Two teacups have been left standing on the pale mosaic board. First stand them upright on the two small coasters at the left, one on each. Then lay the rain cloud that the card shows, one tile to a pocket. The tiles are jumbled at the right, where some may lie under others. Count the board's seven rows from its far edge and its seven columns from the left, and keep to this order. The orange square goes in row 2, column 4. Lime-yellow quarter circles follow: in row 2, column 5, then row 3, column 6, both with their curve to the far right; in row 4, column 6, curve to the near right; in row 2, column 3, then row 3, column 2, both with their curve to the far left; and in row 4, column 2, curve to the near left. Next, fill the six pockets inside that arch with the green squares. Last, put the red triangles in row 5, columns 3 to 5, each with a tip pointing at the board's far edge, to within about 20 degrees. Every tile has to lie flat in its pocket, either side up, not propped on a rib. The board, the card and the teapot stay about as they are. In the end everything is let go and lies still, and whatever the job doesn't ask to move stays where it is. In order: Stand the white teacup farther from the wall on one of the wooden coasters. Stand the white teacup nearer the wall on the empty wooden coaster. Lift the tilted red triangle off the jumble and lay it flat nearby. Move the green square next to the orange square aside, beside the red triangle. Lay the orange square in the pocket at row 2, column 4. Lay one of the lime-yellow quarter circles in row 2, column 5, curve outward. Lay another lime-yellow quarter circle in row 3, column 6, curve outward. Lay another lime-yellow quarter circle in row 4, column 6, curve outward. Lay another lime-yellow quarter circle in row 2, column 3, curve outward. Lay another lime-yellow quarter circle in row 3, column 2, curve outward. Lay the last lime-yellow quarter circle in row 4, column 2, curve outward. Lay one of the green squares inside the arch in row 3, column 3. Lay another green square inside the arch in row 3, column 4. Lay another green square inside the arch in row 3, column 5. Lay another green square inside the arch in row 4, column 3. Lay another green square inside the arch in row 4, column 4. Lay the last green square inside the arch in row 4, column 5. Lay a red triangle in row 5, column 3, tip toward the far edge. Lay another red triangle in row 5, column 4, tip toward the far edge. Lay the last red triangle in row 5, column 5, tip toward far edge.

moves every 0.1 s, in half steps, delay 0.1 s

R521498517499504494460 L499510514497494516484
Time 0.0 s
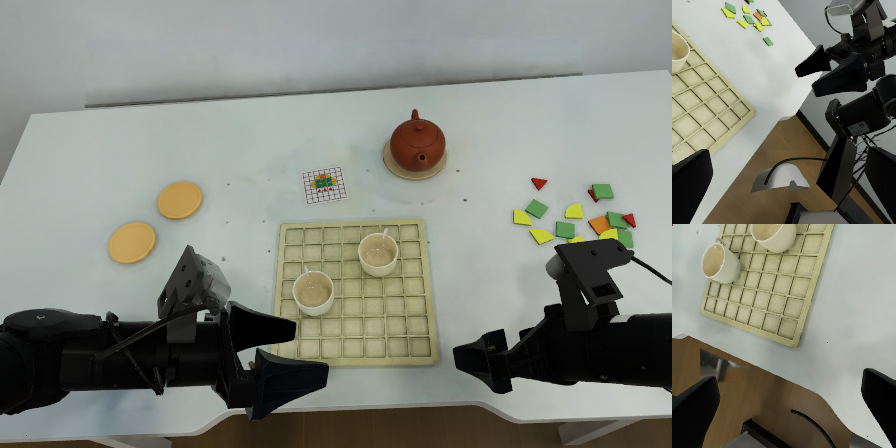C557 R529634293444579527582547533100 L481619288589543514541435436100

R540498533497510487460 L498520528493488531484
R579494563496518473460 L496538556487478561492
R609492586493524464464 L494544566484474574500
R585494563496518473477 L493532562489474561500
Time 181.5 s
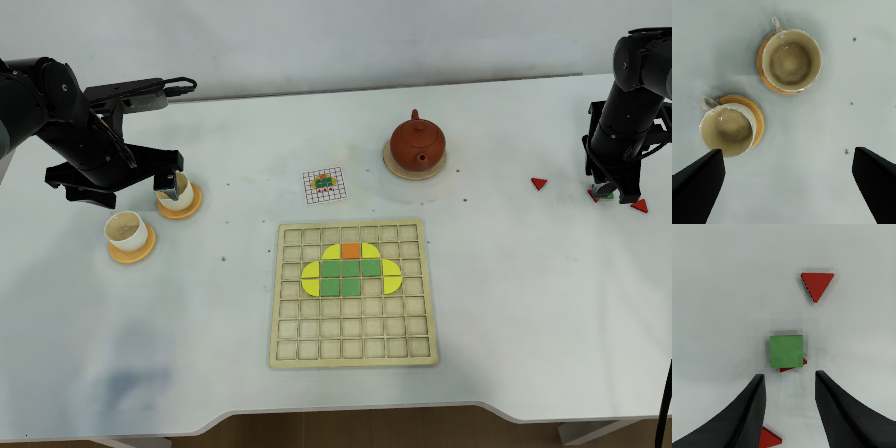C557 R583653360512599501498502400034 L421632347501598517600497508083

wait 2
R504508501
R505518503500500498500
R505524503
R506526501498500498500
R507520497
R507516497
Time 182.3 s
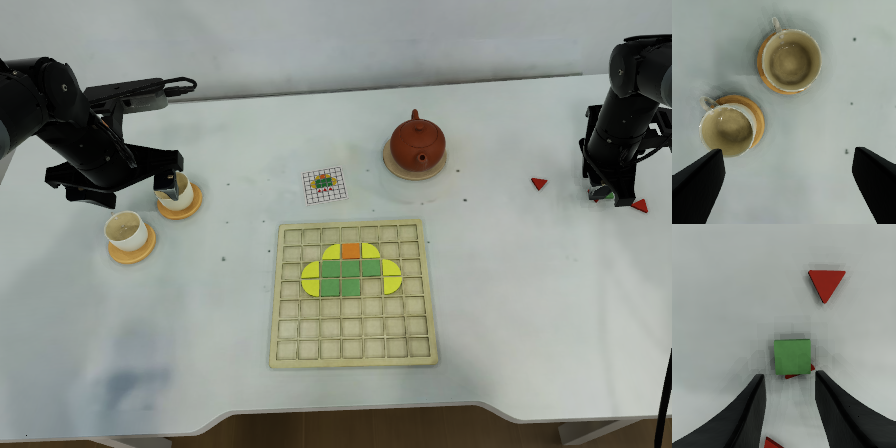C557 R583656360512599502497502400034 L421632347501598517600497508083

R507508497
R507506495
R505504495
R505504495
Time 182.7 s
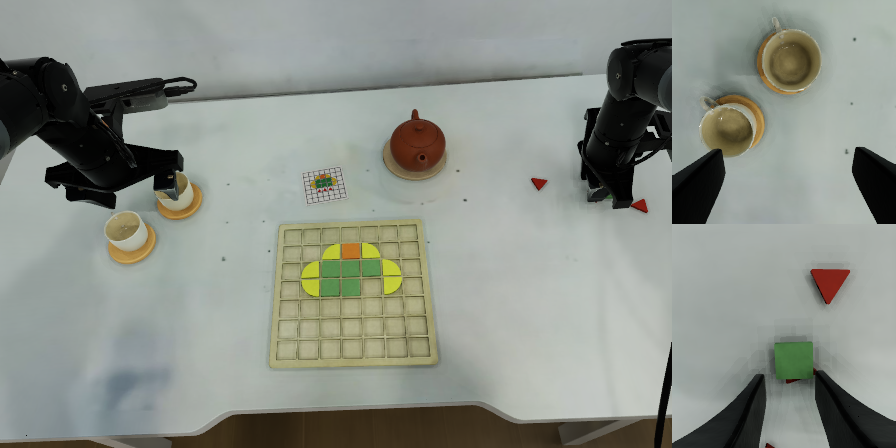C557 R584657361512599502497502400034 L421632347501598517600497508083

R505504495
R505504495
R505502495
R503502495
R501502496
hold
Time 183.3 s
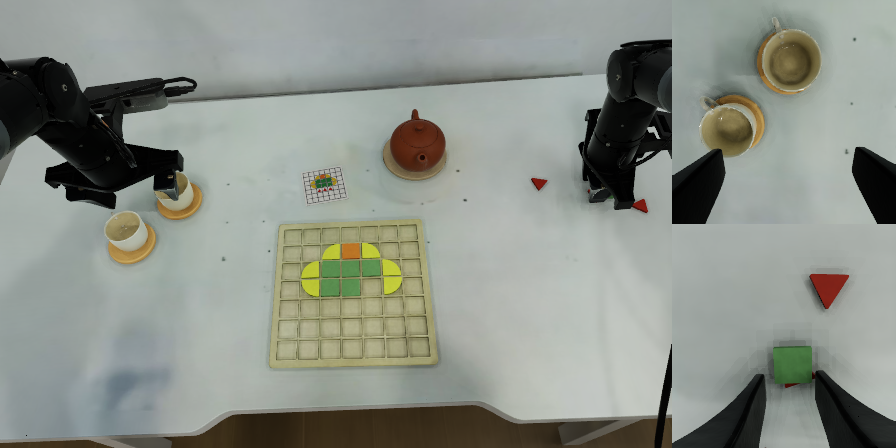C557 R584658360513599502498502400034 L421632347501598517600497508083

hold
hold
R500500500498500500478
R500500500498500500478
R500500502500500498488
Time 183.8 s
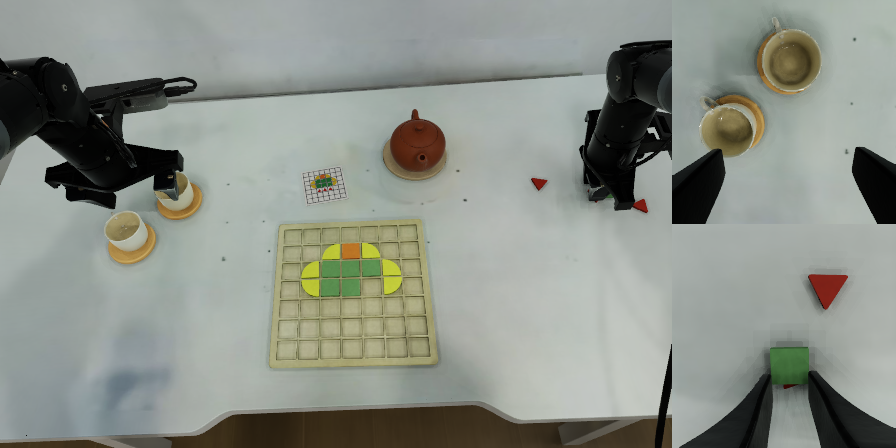C557 R584658360513599501498502400024 L421632347501598517600497508083

R500500500500500500489
R500500500500500500489
hold
R492476500
R486452499502498502490
R445440480503476507490
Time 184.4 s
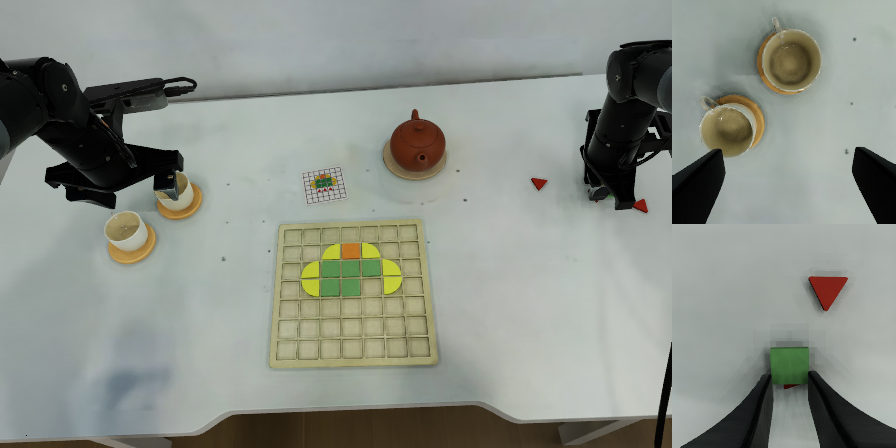C557 R585657360513599501498501400024 L421632347501598517600497508083

R405436464504454509490
R364458445503432513490
R344480437503424515490
R340494434503420517490
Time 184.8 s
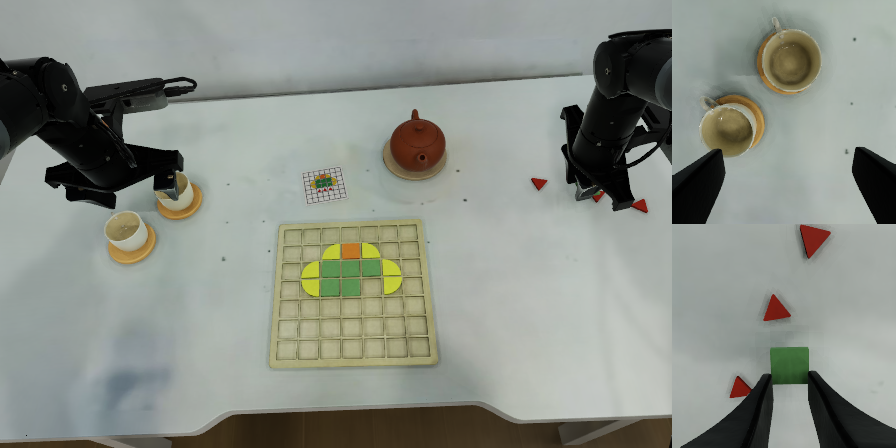C557 R571649353509600504522502402024 L421632347501598517600497508083

R340496434503420517490
R342494434501418516490
R342492434501420516490
R343492430497420516490
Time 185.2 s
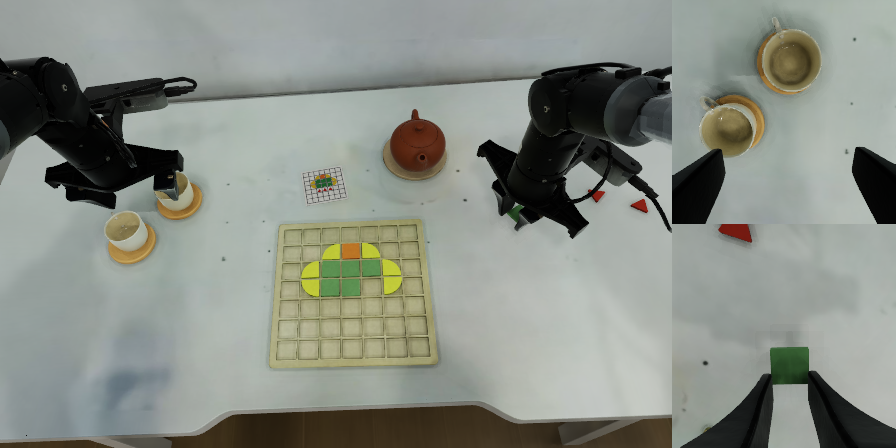C557 R545649342499600504563504422024 L421632347501598517600497508083

R344494426495420515490
R344494424493420515490
R346496425491420512490
R357498429490426510490
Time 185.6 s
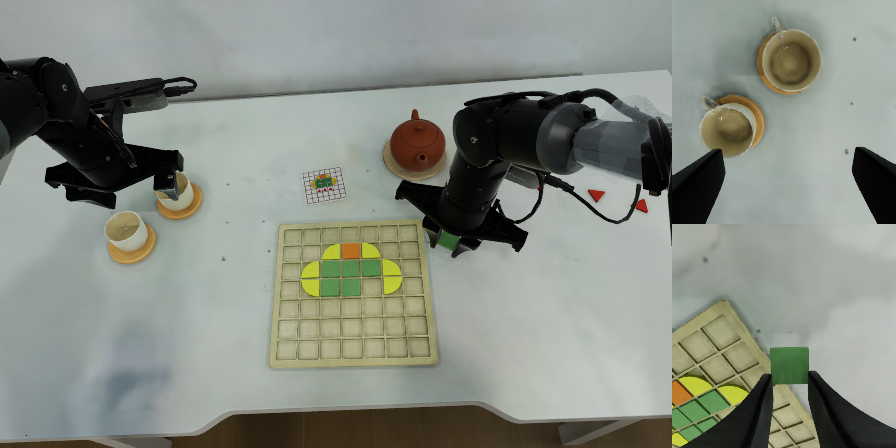C557 R520649331490600499590509458024 L421632347501598517600497508083

R371500432490432508490
R401512447490448508490
R425524460492460507490
R454528474495476505490
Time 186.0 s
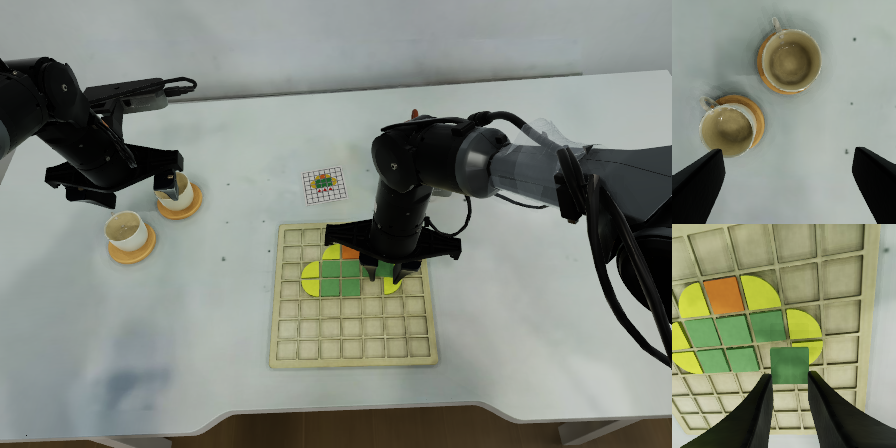C557 R500651322488599491599511493024 L421632347501598517600497508083

R477524485495488503490
R487512493
R488502498
R488496499
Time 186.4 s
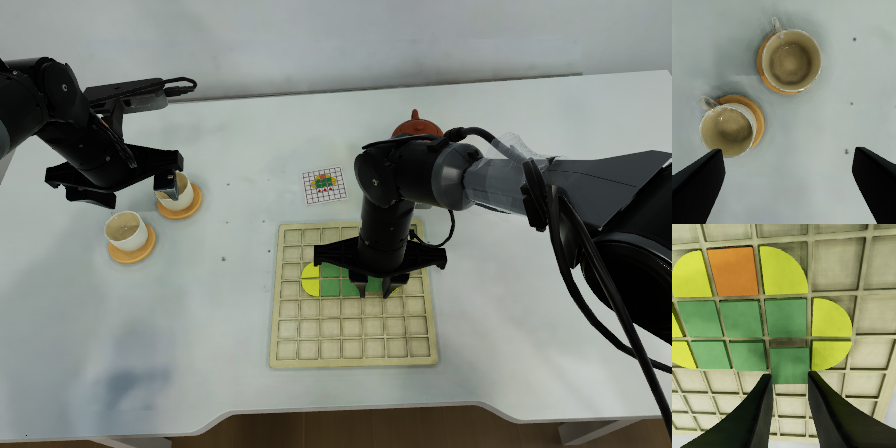C557 R498655319490599487599510499024 L421632347501598517600497508083

R488494499
R490494498
R490494498
R490494500
R494496501
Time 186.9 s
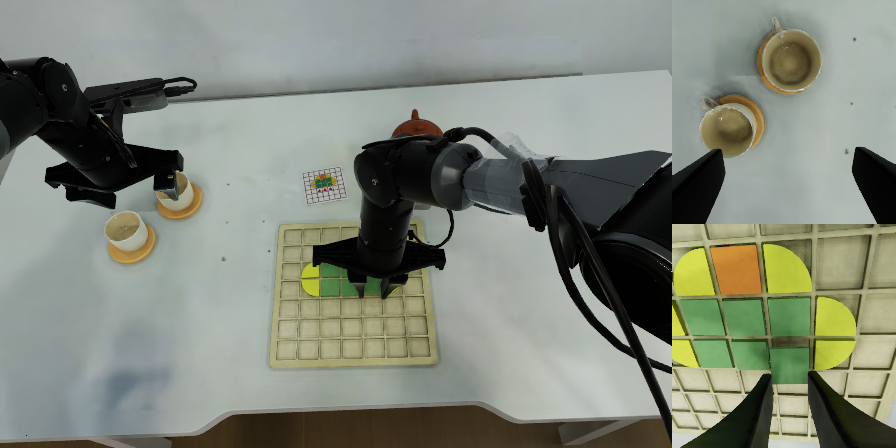C557 R497655319489598486599511499024 L421632347501598517600497508083

R496496501
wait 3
R498498500
R496500499500498502490
R501512496498498500490
R508526491495498495490
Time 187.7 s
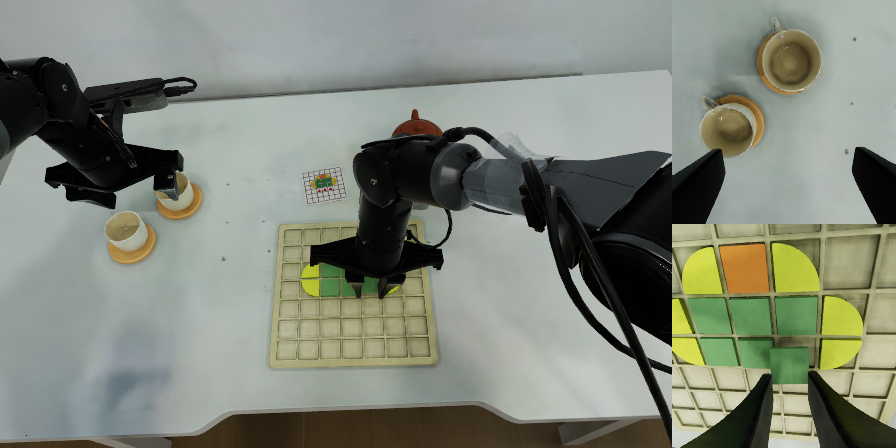C557 R496655319487598487599513500024 L421632347501598517600497508083

R510524492495498495490
R510520492495500495490
R509514496
R507514495
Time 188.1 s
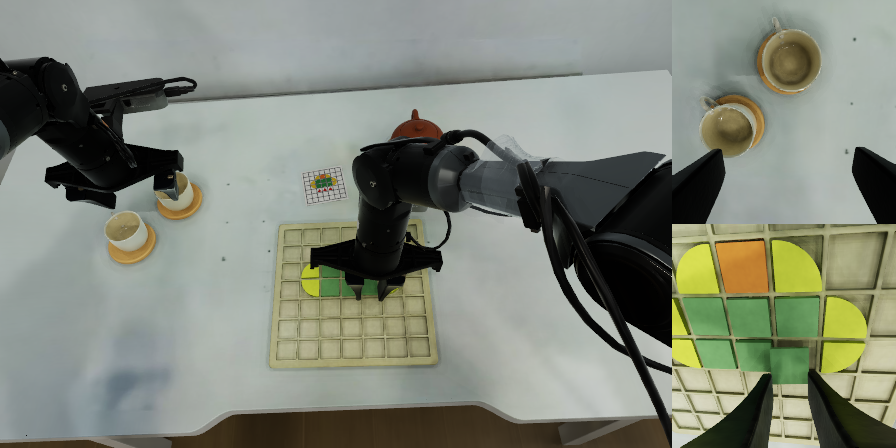C557 R496656319488598486599512501024 L421632347501598517600497508083

R507512495
R507510495
R507510497
R505508497
R509508508503500495490
R513508517508500493490
R511506515507500495490
R512506511505500495490
R509502508
R507502506
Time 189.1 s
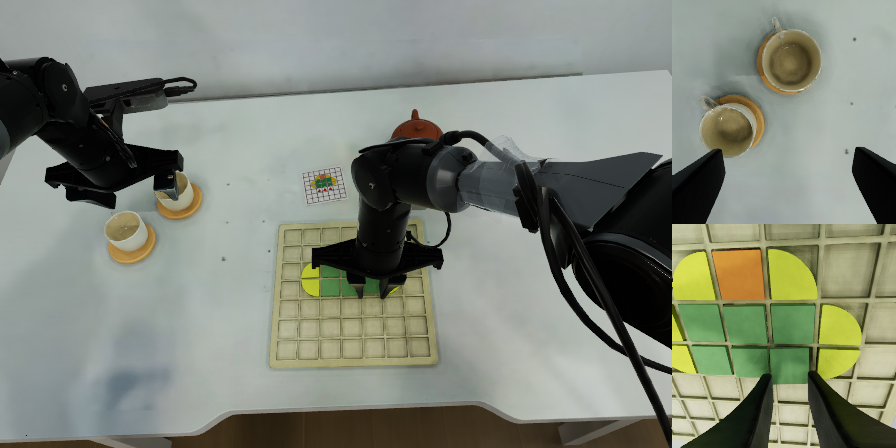C557 R497656320490599487599511502024 L421632347501598517600497508083

R507502506
R507502506
R507502506
R505502503
R504502503
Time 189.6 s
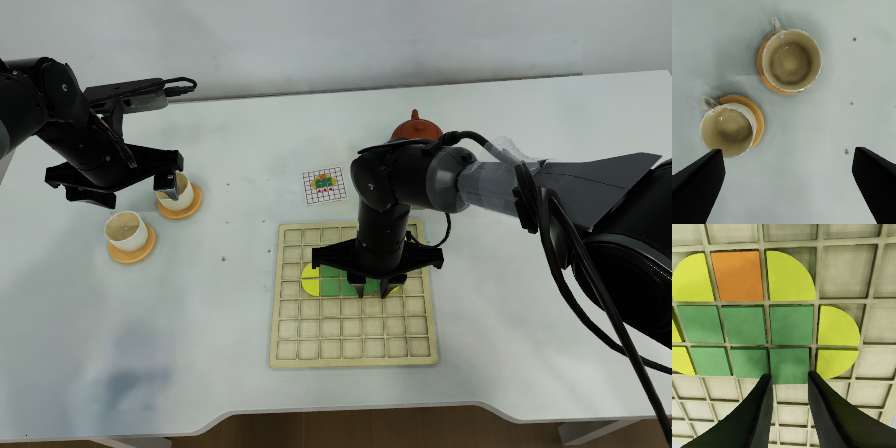C557 R497657320490599488599510502024 L421632347501598517600497508083

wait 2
R506502501
R510502500498502498490
R510502500
R510502500
R510502500
R508502500
R508500500
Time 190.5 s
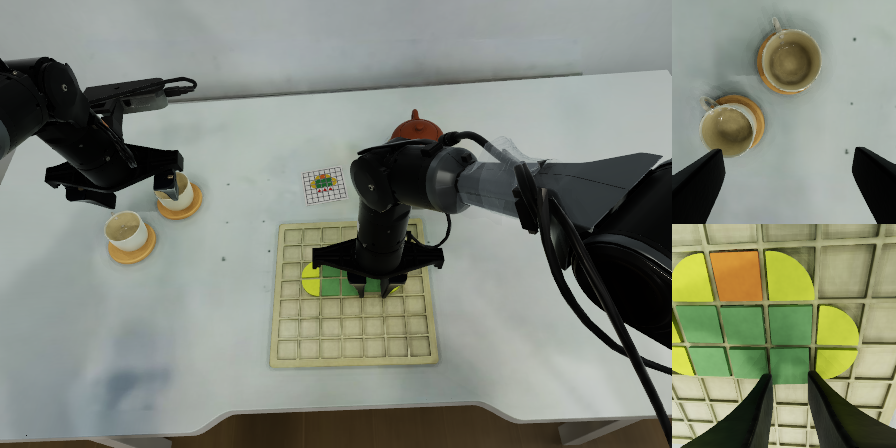C557 R498657320491599489600509502024 L421632347501598517600497508083

R504500499
hold
hold
R498500498500500500514
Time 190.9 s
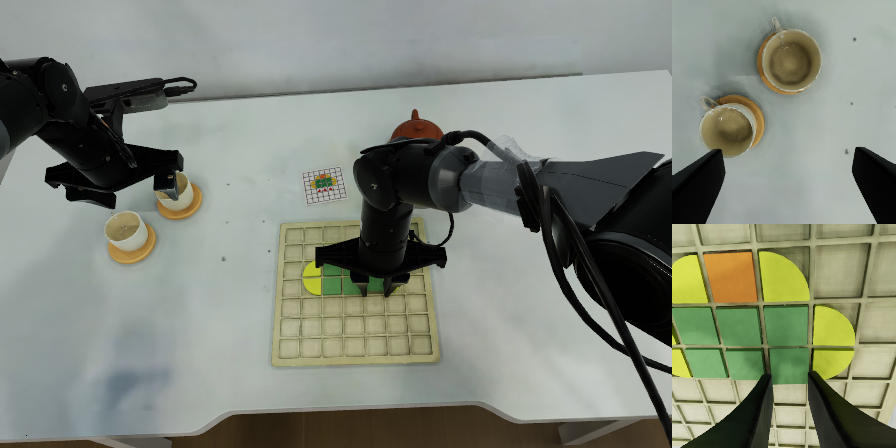C557 R499657320491599489600509501024 L421632347501598517600497508083

R498500498500500500507
hold
hold
hold
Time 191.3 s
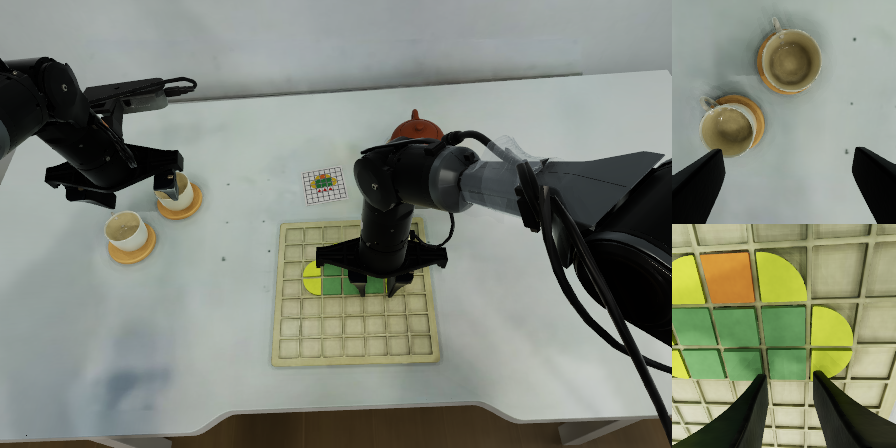C557 R499657321491599489600509501031 L421632347501598517600497508083

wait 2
R500476500
R504454503
R547448518502514500500
R589450535506530499500
R627466549506544499500
